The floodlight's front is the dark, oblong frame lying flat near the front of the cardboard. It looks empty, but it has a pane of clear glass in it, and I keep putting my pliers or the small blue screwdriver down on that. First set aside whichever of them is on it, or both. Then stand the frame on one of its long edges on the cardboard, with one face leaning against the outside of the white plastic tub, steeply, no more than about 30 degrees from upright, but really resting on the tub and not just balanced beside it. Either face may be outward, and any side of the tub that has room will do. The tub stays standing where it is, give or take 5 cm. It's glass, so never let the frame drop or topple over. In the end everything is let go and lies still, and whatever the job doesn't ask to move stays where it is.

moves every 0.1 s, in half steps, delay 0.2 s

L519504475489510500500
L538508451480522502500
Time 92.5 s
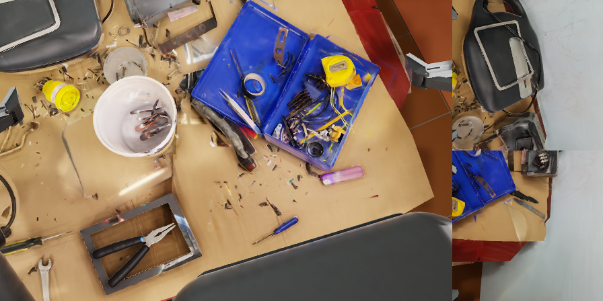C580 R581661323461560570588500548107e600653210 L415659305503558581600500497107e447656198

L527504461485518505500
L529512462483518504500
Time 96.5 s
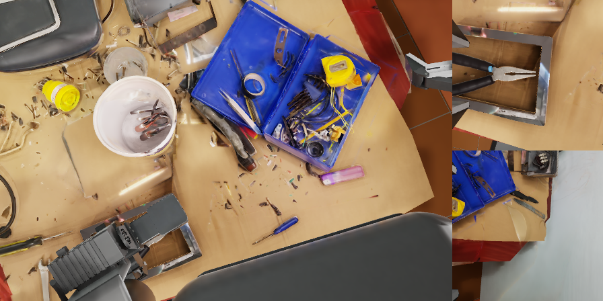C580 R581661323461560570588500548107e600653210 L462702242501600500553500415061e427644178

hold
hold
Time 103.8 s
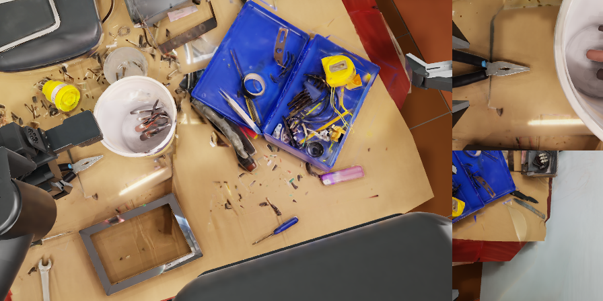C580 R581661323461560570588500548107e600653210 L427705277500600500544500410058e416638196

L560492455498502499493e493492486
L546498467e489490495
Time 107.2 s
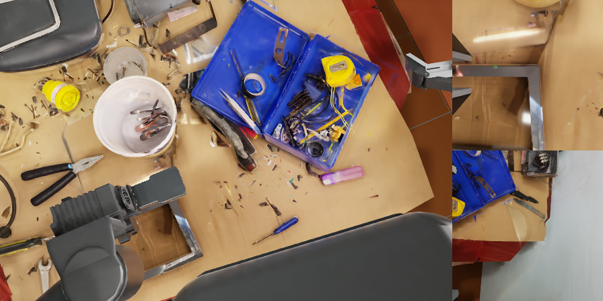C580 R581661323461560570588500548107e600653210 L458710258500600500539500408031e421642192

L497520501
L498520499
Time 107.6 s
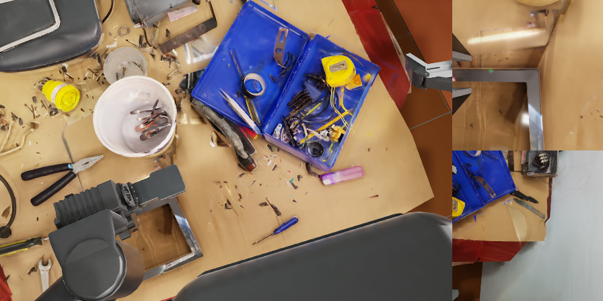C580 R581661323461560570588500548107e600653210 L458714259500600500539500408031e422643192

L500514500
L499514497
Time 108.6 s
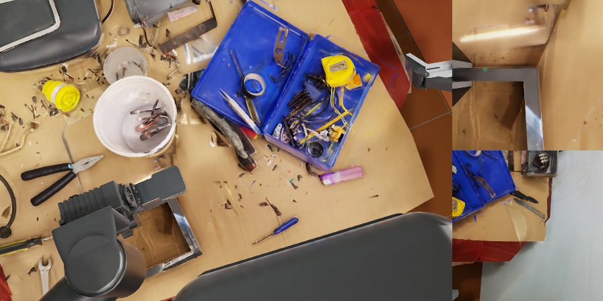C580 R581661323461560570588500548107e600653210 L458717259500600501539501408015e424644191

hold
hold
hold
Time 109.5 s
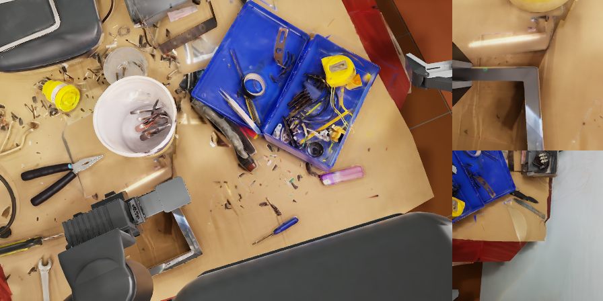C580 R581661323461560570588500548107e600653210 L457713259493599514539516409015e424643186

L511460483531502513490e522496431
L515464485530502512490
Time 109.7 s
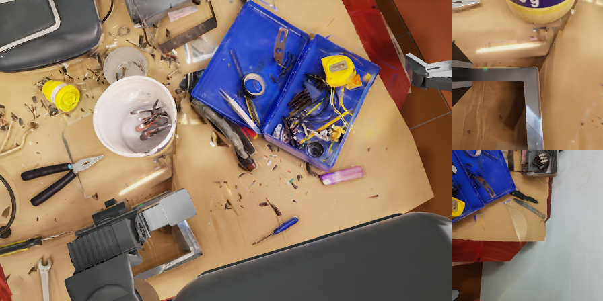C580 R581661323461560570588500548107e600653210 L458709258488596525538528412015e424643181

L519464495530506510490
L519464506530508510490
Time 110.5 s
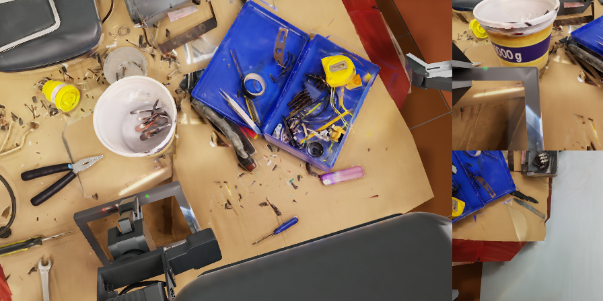C580 R581661323461560570588500548107e600653210 L463695263480571568521571432015e430640165

L506480537531514508490
L503482536527514507490
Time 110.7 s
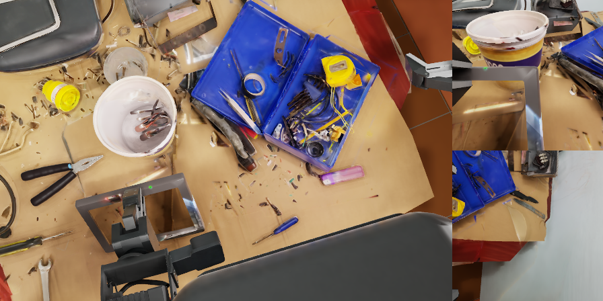C580 R581661323461560570588500548107e600653210 L465693267482562576515578440015e429640165

L498488525517510505490
L495488522520508504490
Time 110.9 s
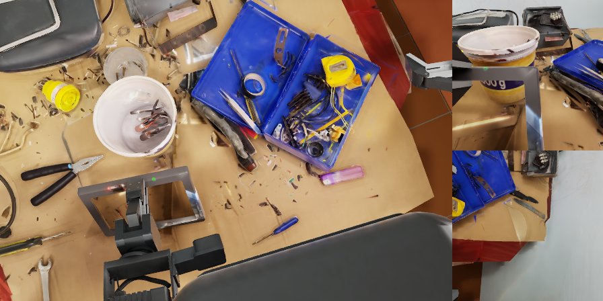C580 R581661323461560570588500548107e600653210 L466692270485553583510585448015e428639165

L498486525524508504490
L496488520519508506490
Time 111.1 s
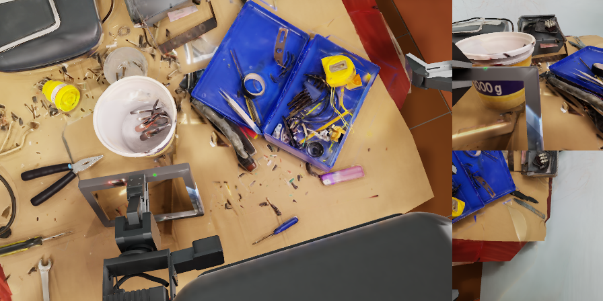C580 R581661323461560570588500548107e600653210 L466691272488548587508588453015e427638165

L497490514512504503490
L495490511516504502490
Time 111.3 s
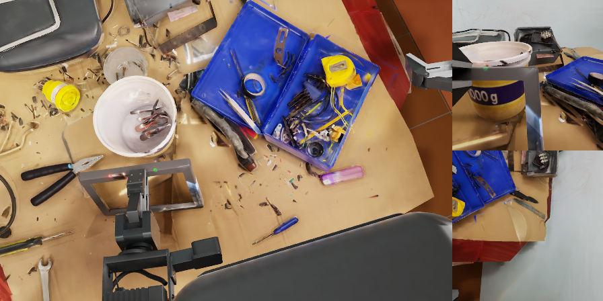C580 R581661323461560570588500548107e600653210 L467691274490541591506591459015e426638165

L497490512524506504490
L496498509516504504490
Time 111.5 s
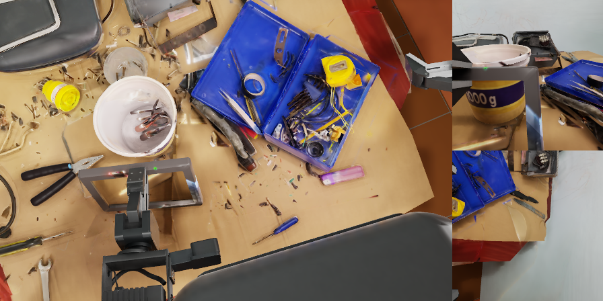C580 R581661323461560570588500548107e600653210 L467690275491537593505593463015e426638165

L497502512
L498502514
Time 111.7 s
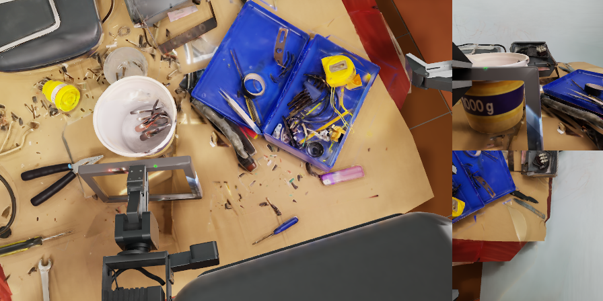C580 R581661323461560570588500548107e600653210 L467690276493531595503595470015e426638165

L497500512
L498498506
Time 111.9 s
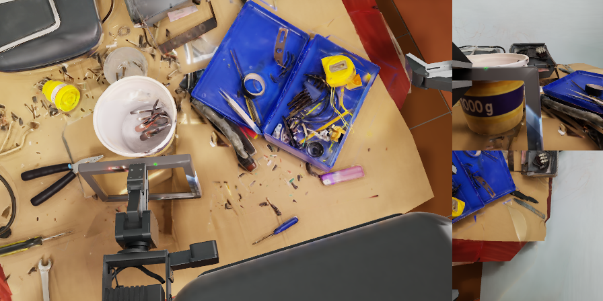C580 R581661323461560570588500548107e600653210 L466690277493529596502596471014e427638166

L498498504
L498498504
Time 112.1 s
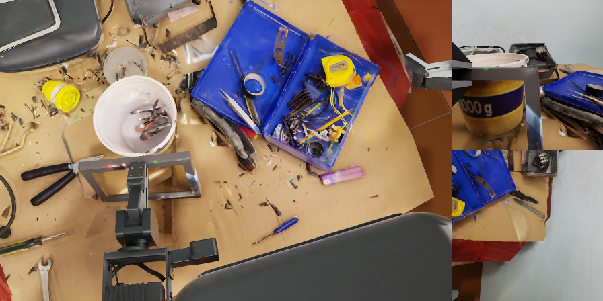C580 R581661323461560570588500548107e600653210 L466691278493528596502596472014e427639166

L498498504
L497498503
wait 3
L499498502500500500519
L500498500500500500519
L500498500500500500515
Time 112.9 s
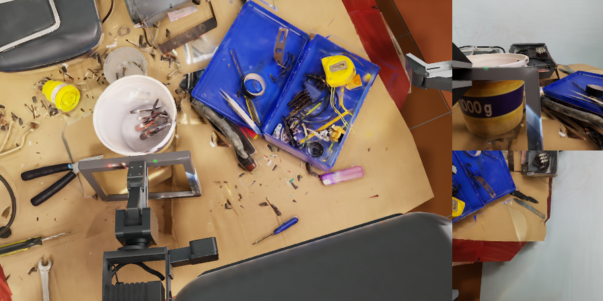C580 R581661323461560570588500548107e600653210 L466691278493528596502596472015e427639166

L501500498500500500505
hold
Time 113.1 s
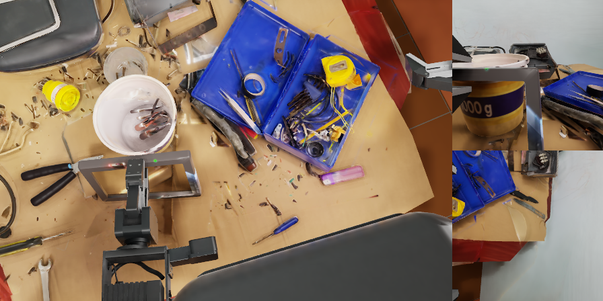C580 R581661323461560570588500548107e600653210 L466691278493528596502596472029e427639166

hold
hold
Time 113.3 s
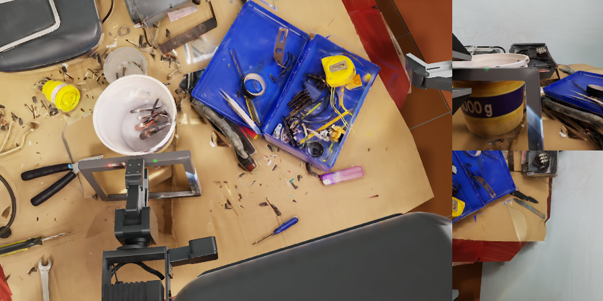C580 R581661323461560570588500548107e600653210 L466691278493528596502596472032e427639166

L501496487
L502492475
L506484466500500500505
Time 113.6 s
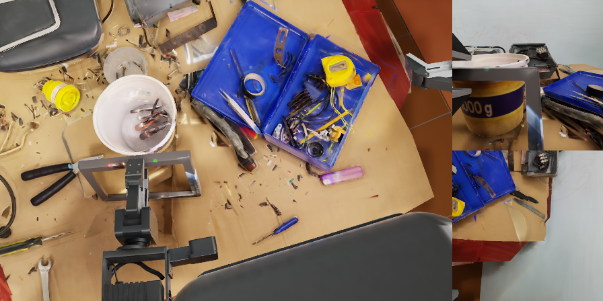C580 R581661323461560570588500548107e600653210 L466691278493528596502596472032e427639166

L507478457500500500505
L508470454498500499510
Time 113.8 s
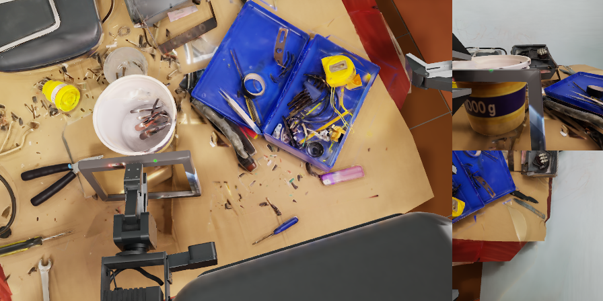C580 R581661323461560570588500548107e600653210 L466689275492528596502596472033e426637164

L507468451498502499508
L508468449499502497512
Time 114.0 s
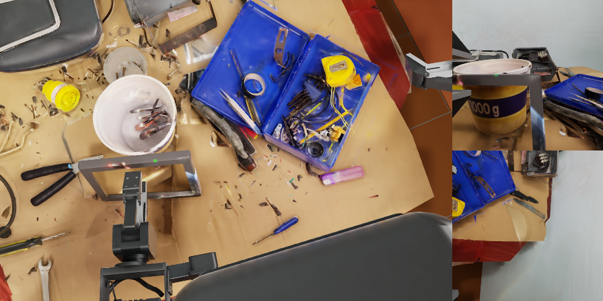C580 R581661323461560570588500548107e600653210 L466686271492528596502596472037e425635162

L506468448498500499508
L507482468498500499505
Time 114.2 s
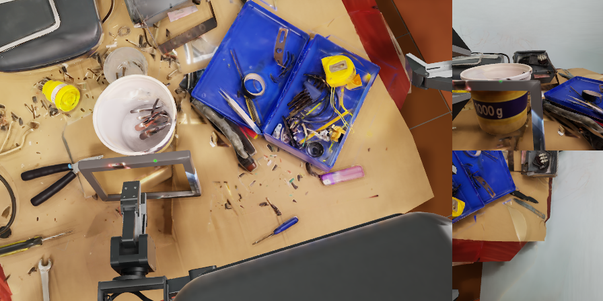C580 R581661323461560570588500548107e600653210 L467682267492528596502596472044e423631160

L505498487
hold
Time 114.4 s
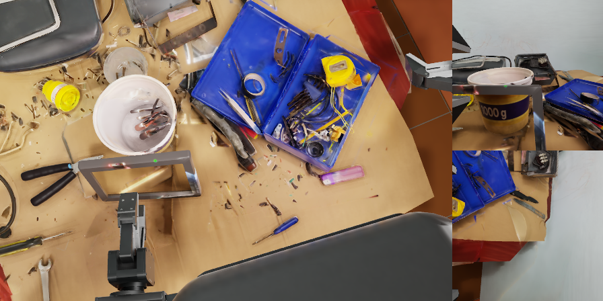C580 R581661323461560570588500548107e600653210 L467679262492528596502596472049e422629158

hold
hold
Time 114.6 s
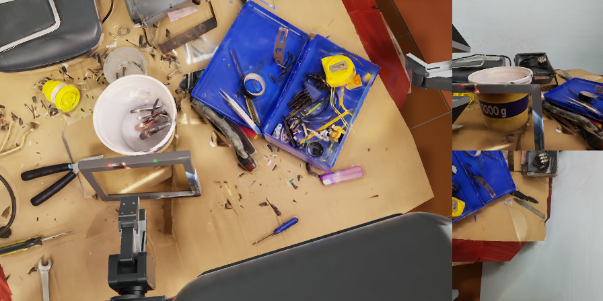C580 R581661323461560570588500548107e600653210 L467679262492528596502596472050e422628157

hold
hold
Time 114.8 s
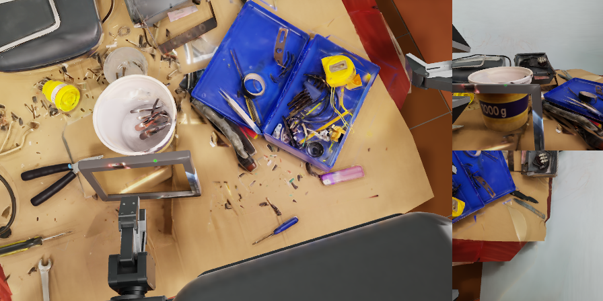C580 R581661323461560570588500548107e600653210 L467679262492528596502596472050e422628157

hold
hold
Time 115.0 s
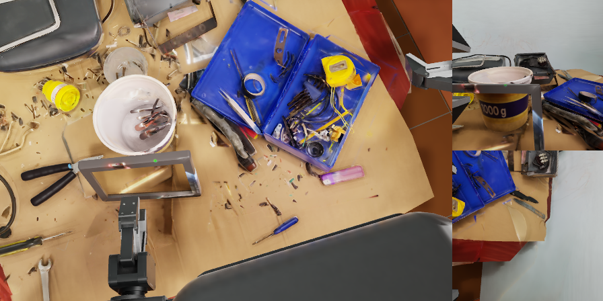C580 R581661323461560570588500548107e600653210 L467679261492528596502596472050e422628157

hold
hold
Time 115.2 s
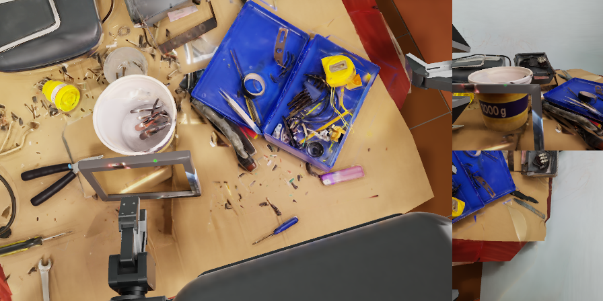C580 R581661323461560570588500548107e600653210 L467679261492528596502596472050e422628157

hold
hold
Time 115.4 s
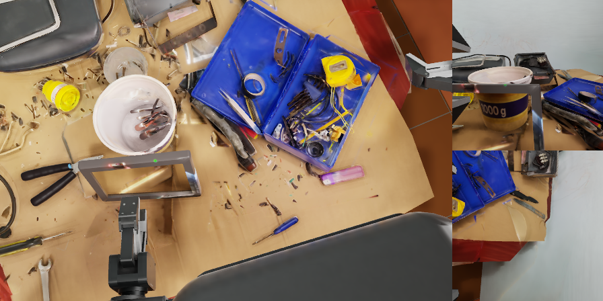C580 R581661323461560570588500548107e600653210 L467679261492528596502596472050e422628157

hold
hold
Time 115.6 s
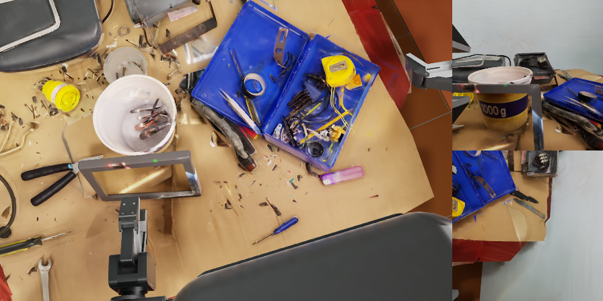C580 R581661323461560570588500548107e600653210 L467679261492528596502596472050e422628157

done
